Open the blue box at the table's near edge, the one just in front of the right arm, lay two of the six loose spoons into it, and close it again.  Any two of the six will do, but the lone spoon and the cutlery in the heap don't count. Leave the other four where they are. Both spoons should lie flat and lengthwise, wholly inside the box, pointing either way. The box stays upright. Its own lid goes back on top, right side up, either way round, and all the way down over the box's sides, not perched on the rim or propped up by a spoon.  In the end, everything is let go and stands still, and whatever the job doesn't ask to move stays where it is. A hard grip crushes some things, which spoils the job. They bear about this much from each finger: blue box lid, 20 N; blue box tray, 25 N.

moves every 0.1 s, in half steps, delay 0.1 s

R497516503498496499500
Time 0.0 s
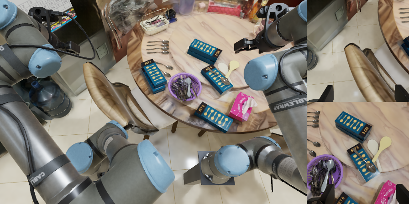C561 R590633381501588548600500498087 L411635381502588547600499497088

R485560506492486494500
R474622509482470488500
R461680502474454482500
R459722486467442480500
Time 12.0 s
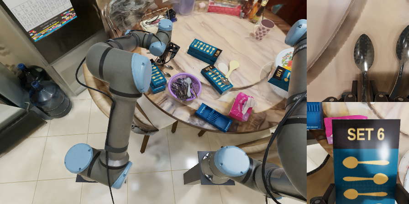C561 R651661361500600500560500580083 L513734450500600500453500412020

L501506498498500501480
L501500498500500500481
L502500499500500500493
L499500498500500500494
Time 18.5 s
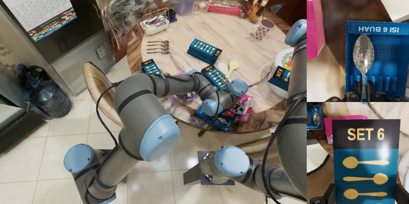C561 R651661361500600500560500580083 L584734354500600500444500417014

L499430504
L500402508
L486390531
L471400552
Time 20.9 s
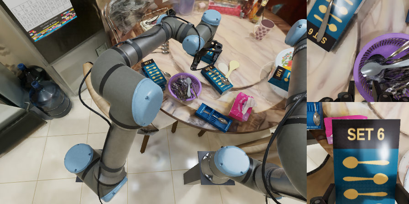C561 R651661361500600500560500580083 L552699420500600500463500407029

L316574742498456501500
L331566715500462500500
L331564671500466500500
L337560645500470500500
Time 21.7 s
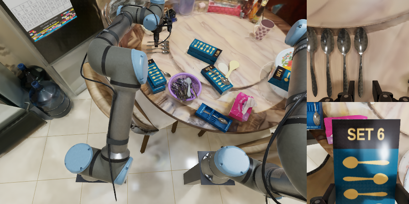C561 R651661361500600500560500580083 L502716477500600500500500400029

L500506500
L500506500
L500506500
L500506500
L500504500
hold
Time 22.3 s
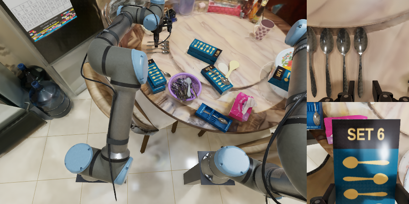C561 R651661361500600500560500580083 L502717477500600500500500400029

hold
hold
L504510501500500500495
L509522502500502500495
L513532503
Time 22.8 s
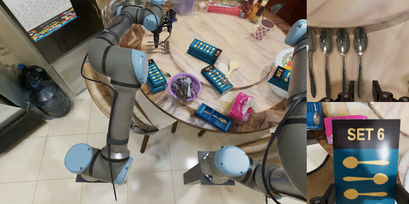C561 R651661361500600500560500580083 L502718477500600500500500400027

L513532503
L510524499
L508524500
L508526500
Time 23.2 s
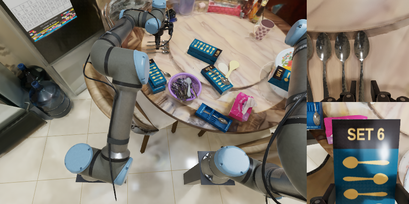C561 R651661361500600500560500580083 L504723478500600500499500400024

L509534502
L511532501
L506524500
L504522501
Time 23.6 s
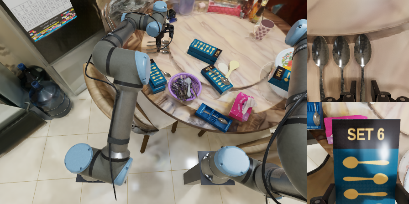C561 R651661361500600500560500580083 L505728478500600499499499400024

L502526499
L502534499
L502528499
L502520499
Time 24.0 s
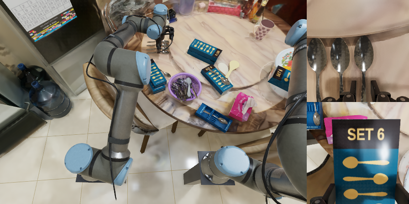C561 R651661361500600500560500580083 L506733478500600500499500400024

L501514498
L501510498500502500476
L499506498500502500476
L499502498500502500477
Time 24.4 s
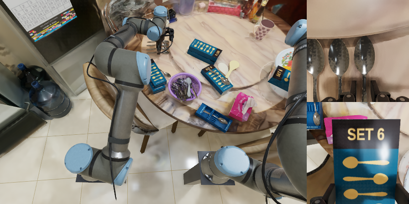C561 R651661361500600500560500580083 L506735478500600500499500400016

L499500498500500500492
L499500498500500500493
L499500498500500500493
L491486498500500500493
L481474499
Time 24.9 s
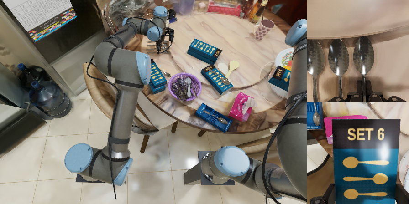C561 R651661361500600500560500580083 L506735478500600500499500400007

L483432498
L492400500
L501378498
L506378492
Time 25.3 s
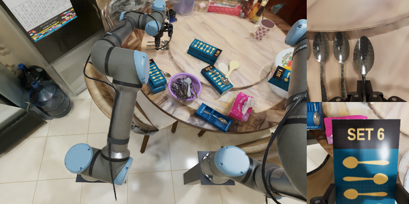C561 R651661361500600500560500580083 L504724478500600500499500400007

L521390471
L534400451
L548416433
L550424426
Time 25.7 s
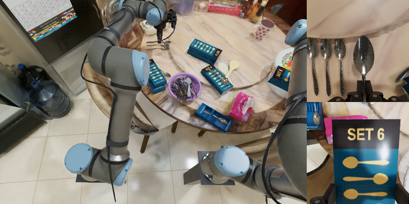C561 R651661361500600500560500580083 L508705472500600500499500400007

L553430421
L553428421
L553428421
L553428423
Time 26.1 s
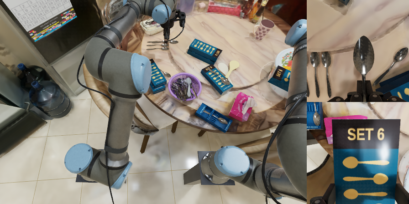C561 R651661361500600500560500580083 L517693458500600500499500400007

L532454450
L513478478
L498496499
L500494500
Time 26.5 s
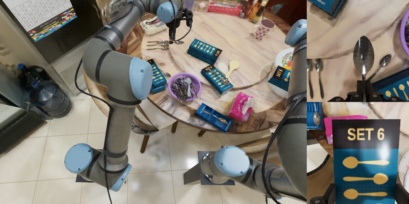C561 R651661361500600500560500580083 L523686450500600500499500400007

L500494500
L500496500
hold
hold
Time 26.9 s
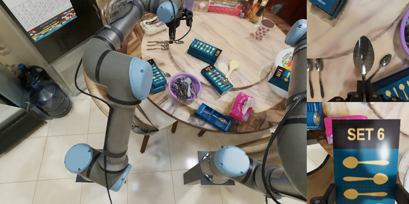C561 R651661361500600500560500580083 L523685450500600500499500400007

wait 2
L522506483500504500493
L579528435500516500493
L652560360500532500493
L705590282500548500493
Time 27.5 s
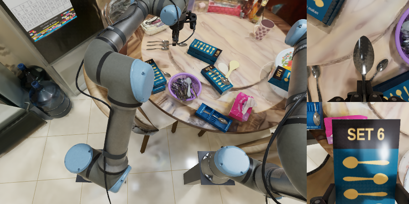C561 R651661361500600500560500580083 L531688443500600500493500400007

L640564339500534500493
L638570302498538501493
L640580254500544500493
L623572277498540501493
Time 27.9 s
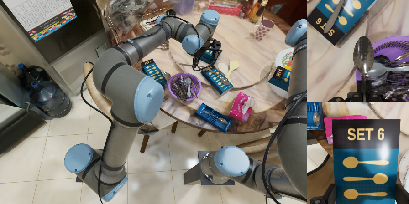C561 R651661361500600500560500580083 L560702408500600500468500405007

L587564283500538500493
L567566276500538500493
L555562300500534500493
L529542355500524500493
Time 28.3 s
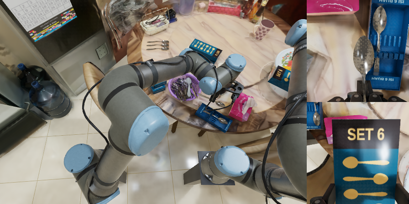C561 R651661361500600500560500580083 L578715365500600500444500417007

L513528405500516500493
L511522418500512500493
L501504481
hold
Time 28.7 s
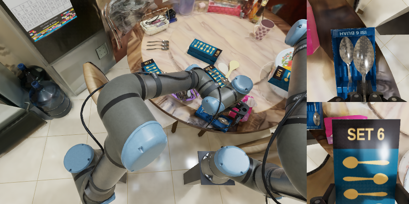C561 R651661361500600500560500580083 L581719348500600500437500422007

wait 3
L500514500
L500526500
L500536500
L498538499
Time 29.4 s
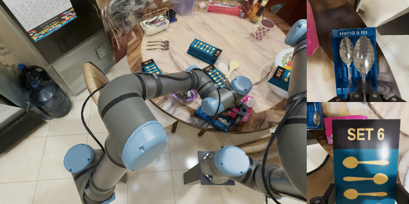C561 R651661361500600500560500580083 L581721348500600500437501422007

L498530501
L500530500
L500534500
L499540498
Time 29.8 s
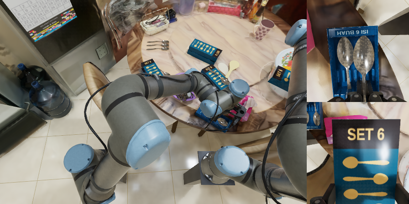C561 R651661361500600500560500580083 L581726348500600500437501422007

L499538498
L500532500
L500526500
L499520498
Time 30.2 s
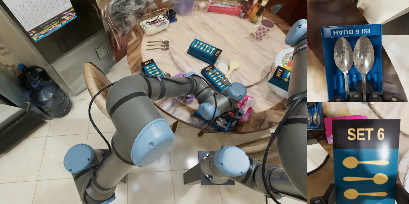C561 R651661361500600500560500580083 L581732348500600500437501422007

L498512499499502502514
L498508499499502502506
L500504500498502501506
L502504499
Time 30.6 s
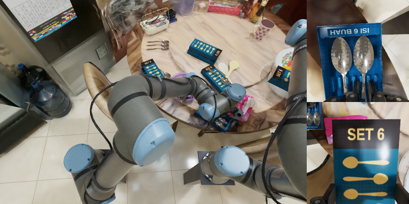C561 R651661361500600500560500580083 L581733348500600500437500423015

L500488500
L498474499
L493430504
L492394508
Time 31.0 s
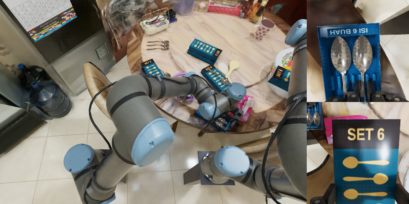C561 R651661361500600500560500580083 L580731348500600499437499423013

L461386525502500499512
L435402536502500499512
L411418547502500499522
L411422547500500500511
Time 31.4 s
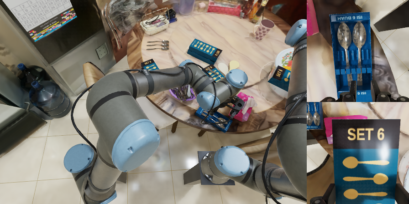C561 R651661361500600500560500580083 L572713352500600500437500423025

L409426548500500500520
L409424548500500500511
L408424548500500500521
L408424548500500500511
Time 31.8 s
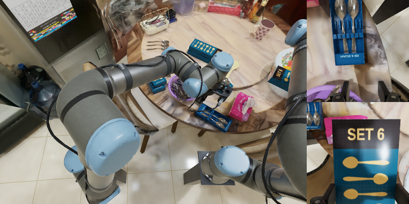C561 R651661361500600500560500580083 L556699361499600500437500423046

L409426548500500500521
L409426548499500498511
L409424548499500498521
L409424546499500498513
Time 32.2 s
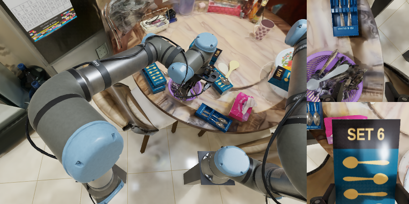C561 R651661361500600500560500580083 L539686370500600500437500422066

L409424546500500500520
L409424548502500499511
L443450532502500499510
L477478515
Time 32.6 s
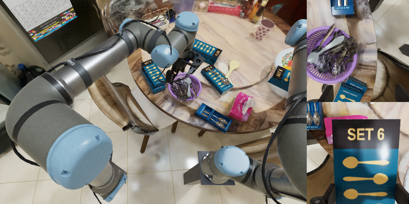C561 R651661361500600500560500580083 L523673378500600500437500422088

L502498499
L500498500
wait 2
R490504503
R464518512
R427538522501500498500
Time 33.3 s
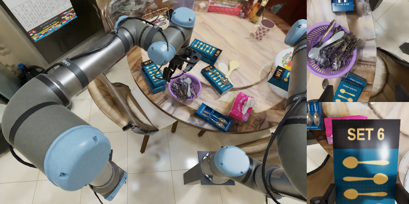C561 R650662361500600500560500580083 L521672379500600500437500422088

R390558528
R362576526503500497500
R342592514505500496500
R334604500505500496500
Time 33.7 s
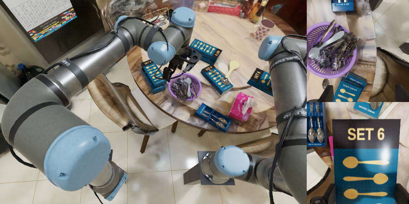C561 R630673366502600501560498580083 L521672379500600500437500422088

R336612483505500496500
R346616468506500498500
R363618455508500500500
R384614447506500500500
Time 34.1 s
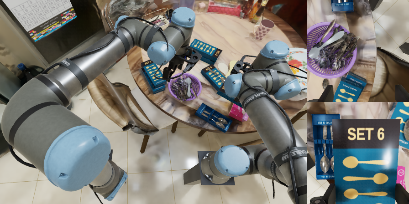C561 R600693362503600505560494580083 L521671379500600500437500422088

R407604447506500500500
R428588451
R450570462504500501500
R472544474
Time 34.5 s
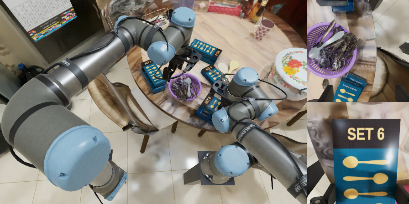C561 R584711353503600508560491580083 L521671379500600500437500422088

R489520489
R498504499
hold
hold
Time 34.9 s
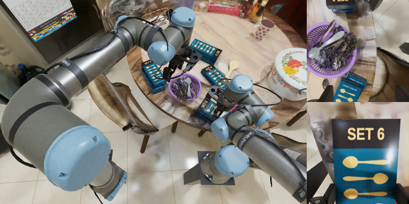C561 R581715351503600509560491580083 L521671379500600500437500422088

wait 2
R502508499
R502516499
R501524498
R499522498
R499520498
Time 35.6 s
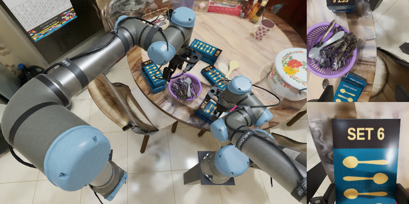C561 R581718351503600509560491580083 L521671379500600500437500422088

R500516500
R502514499
R500514500
R500512500
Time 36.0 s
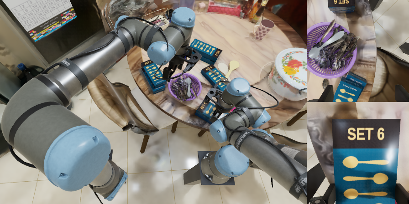C561 R581721351503600509560491580083 L521671379500600500437500422088

R500510500
R501504502
R500502506
R500500506
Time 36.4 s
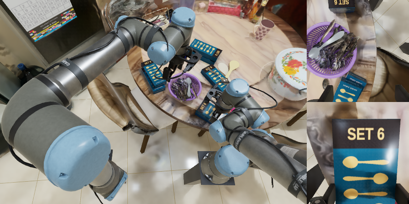C561 R581722351503600509560491580083 L521671379500600500437500422088

R498500507
R500500506
R498500507499500502500
R500500506
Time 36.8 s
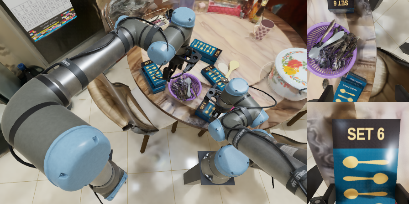C561 R581723352503600509560491580083 L521671379500600500437500422088

R499502502496500501500
R499502502496498501500
R499504502494500502500
R499504502494500502500
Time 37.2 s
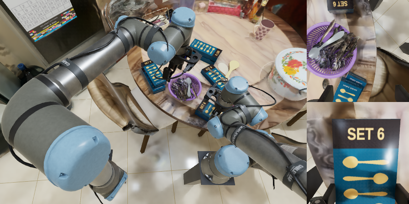C561 R581723353502600507560493580083 L521671379500600500437500422088

R499504502
R499502502496498501500
R499504502494500502500
R499504504494500502500
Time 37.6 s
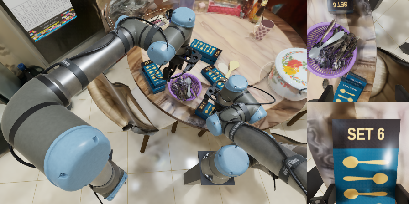C561 R581724353502600504560496580083 L521671379500600500437500422088

R499504504494500502500
R499502502494500502500
hold
hold
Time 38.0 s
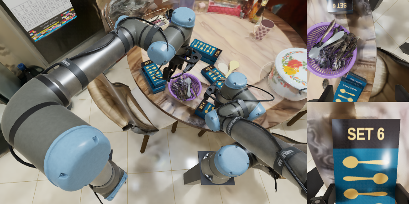C561 R581725354501600500560500580083 L521671379500600500437500422088

hold
hold
R500512500
R499524498
R501534496
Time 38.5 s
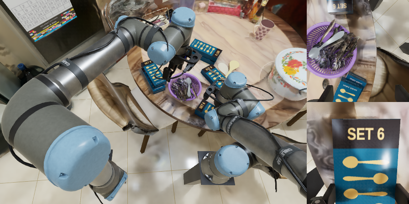C561 R581726354501600500560500580083 L521671379500600500437500422088

R501526496
R501520498
R501514498
R501510498
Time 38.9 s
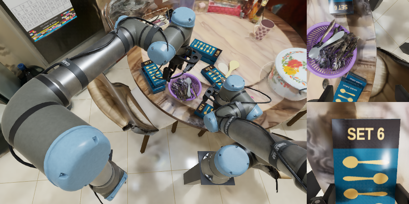C561 R581730353501600500560500580083 L521671379500600500437500422088

R501504498
R499502498500500500505
R499502498500500500505
R499502498500500500505
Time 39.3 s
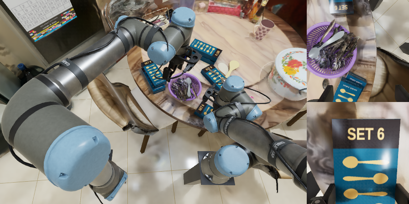C561 R581731353501600500560500580085 L521671379500600500437500422088

hold
R499484498
R500466500
R501422502
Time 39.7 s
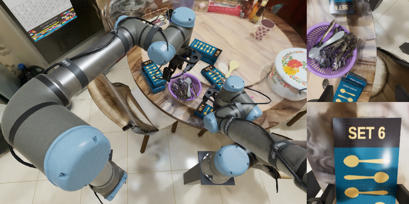C561 R581729353501600499560500580087 L521671379500600500437500422088

R501392502
R499370502
R498374501
R498420501
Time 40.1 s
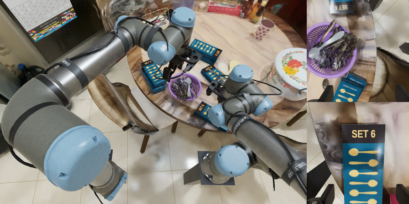C561 R581710353501600499560500580087 L521671379500600500437500422088

R500466500
hold
hold
hold
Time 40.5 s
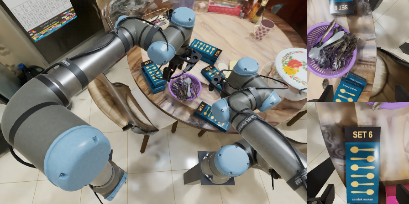C561 R581703353501600500560500580087 L521671379500600500437500422088

hold
hold
hold
hold
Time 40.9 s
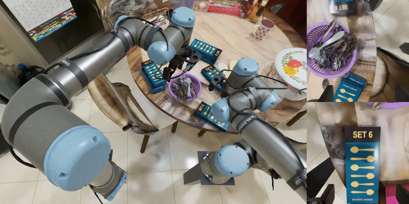C561 R581703353501600500560500580087 L521671379500600500437500422088

hold
hold
hold
hold
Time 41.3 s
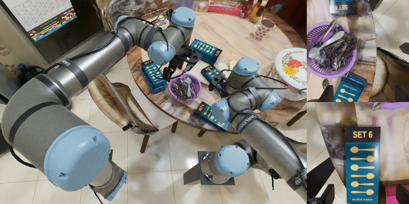C561 R581703353501600500560500580087 L521671379500600500437500422088

hold
hold
hold
hold
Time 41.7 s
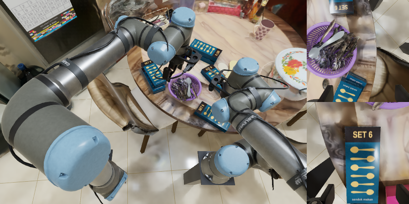C561 R581703353501600500560500580087 L521671379500600500437500422088

done
